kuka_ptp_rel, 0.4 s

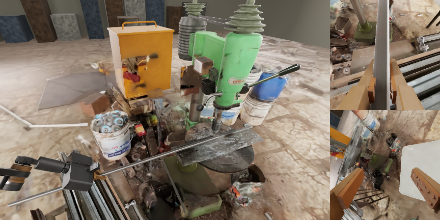R joints 71 -51 71 147 -53 -51 -58, 383 -504 176, 77 -10 -63, -55 -60 -58, 54. L joints -53 66 76 -73 -51 -37 -44, 767 261 -1, 25 -66 -71, -93 -36 0, 9. Base. Camera 367 4 622, 82 -1 -57, -1 -100 2

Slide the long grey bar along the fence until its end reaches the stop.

R: PTP_REL {A1 -0.23, A2 -0.04, A3 0.16, A4 0.00, A5 -0.08, A6 0.21, A7 0.00}
R: GRIP(54.1)
L: PTP_REL {A1 0.93, A2 -0.07, A3 -0.25, A4 0.98, A5 -0.26, A6 -0.72, A7 0.24}
L: GRIP(0.0)
